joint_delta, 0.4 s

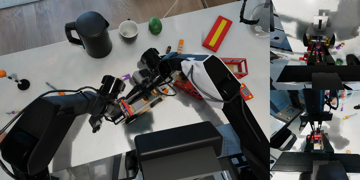R joints 30 144 -108 32 66 -70, 320 45 130, -44 86 -26, 89 39 -23, 19. L joints -37 117 -64 13 -1 -149, 288 90 85, 0 -26 -96, 91 39 -10, 15. Camera 169 52 816, 26 -5 -96, -18 -98 0

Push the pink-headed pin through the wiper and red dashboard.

R481507450588509449499 L499506484514499500485
